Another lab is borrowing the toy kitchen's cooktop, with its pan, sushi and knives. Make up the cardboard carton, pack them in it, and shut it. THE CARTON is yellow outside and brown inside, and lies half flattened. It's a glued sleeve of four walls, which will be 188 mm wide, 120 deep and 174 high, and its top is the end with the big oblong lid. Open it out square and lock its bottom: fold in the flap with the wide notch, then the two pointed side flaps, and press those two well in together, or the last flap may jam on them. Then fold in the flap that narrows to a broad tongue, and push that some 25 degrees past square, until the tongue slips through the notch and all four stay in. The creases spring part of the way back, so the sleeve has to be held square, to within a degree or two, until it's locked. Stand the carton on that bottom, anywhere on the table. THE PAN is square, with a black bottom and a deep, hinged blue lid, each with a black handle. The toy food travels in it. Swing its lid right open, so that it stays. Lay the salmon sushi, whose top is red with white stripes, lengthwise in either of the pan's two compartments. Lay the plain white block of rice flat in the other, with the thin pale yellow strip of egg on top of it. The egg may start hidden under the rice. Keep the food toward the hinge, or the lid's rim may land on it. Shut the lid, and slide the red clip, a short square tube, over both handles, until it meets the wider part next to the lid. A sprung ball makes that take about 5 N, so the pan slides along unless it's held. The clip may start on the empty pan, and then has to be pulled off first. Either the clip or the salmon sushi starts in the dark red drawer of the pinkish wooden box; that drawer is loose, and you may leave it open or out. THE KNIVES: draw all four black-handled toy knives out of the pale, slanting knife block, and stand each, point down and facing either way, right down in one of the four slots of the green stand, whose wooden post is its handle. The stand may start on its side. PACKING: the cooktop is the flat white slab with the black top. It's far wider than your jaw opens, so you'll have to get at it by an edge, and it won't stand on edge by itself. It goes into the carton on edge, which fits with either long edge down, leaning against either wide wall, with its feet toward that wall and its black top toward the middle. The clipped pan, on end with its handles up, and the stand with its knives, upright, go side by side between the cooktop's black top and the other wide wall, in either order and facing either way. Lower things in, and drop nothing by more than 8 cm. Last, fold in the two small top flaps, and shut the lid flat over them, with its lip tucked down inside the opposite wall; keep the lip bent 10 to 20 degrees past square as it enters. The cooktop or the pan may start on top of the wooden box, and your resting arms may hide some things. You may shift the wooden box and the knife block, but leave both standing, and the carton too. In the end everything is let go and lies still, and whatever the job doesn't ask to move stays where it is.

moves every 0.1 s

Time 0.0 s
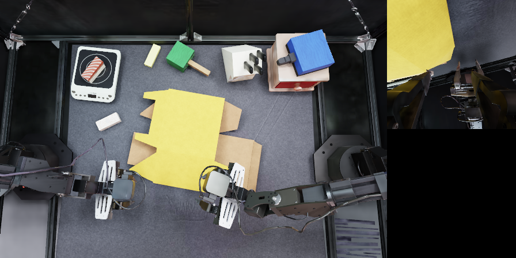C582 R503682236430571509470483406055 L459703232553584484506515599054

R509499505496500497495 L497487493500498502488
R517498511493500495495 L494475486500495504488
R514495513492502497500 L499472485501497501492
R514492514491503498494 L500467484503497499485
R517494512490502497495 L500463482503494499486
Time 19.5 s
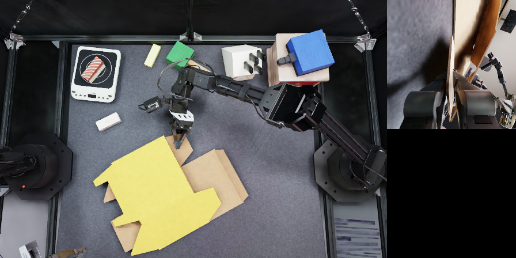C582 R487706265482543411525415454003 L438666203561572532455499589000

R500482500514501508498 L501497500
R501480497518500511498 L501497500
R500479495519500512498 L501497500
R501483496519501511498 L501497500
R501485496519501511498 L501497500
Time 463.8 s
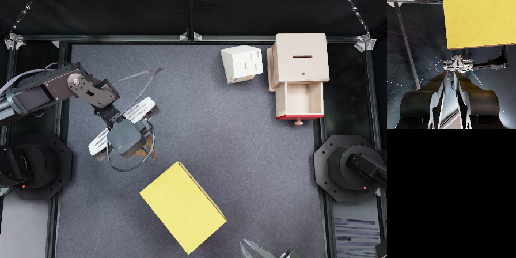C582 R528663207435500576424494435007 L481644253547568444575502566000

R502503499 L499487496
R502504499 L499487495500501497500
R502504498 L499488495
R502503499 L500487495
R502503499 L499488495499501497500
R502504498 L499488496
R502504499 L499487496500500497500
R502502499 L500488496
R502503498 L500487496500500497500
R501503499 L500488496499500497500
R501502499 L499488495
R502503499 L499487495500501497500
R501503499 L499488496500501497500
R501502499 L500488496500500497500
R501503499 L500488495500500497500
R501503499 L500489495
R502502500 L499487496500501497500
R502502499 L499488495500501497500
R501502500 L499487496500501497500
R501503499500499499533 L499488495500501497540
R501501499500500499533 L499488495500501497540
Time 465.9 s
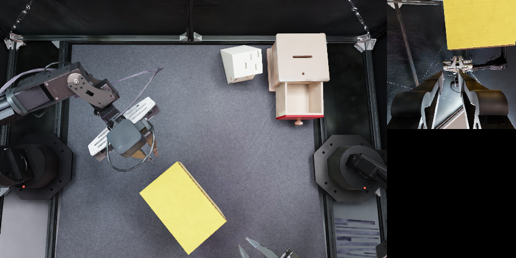C582 R529664207435501576424494435027 L481644253547568444575503566020

R501502500500500499521 L499488495500501497530
R501502500501500499505 L499487496500500497510
L499488496500501497500
L500488495500501497500
L500487496500501497500
L500488495500501497500
L500487496500500496500
L500489495
L499487495500500497500
L499489495
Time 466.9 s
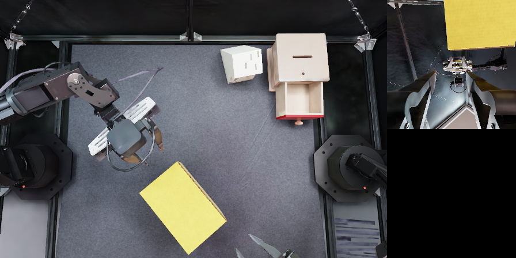C582 R529664207435501576424495435040 L482643253547568444575502566040

L499489495
L499489494500501497500
L499488494500501497500
L498489495
L499488494500501497500
L499488495500501497500
L499488496500501497500
L499489495500501497500
L499489495
L499488496
L498488494
L499488495499501497500
L499491496
L500490497
L500492497
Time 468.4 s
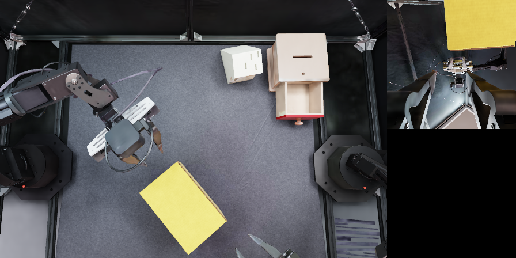C582 R529664207435501576424495435040 L481643253547567443575502566040

L500492497
L500492497
L500491496
L500492497
L500491498
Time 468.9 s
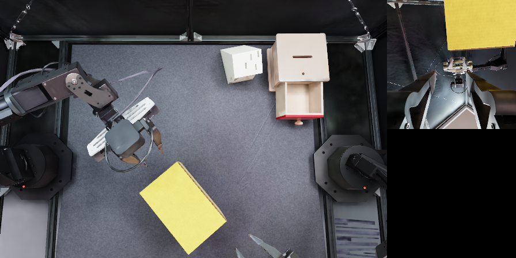C582 R529664207435501576424495435040 L481643253547567443575502566040

L500491497
L500492497
L500491497
L500491497
L500491497
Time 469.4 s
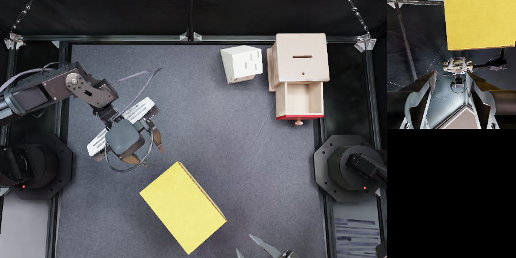C582 R529664207435501576424495435040 L481643253547567443575502566040

L500492498
L500492497
L500493497
L500492498
L500491497
done
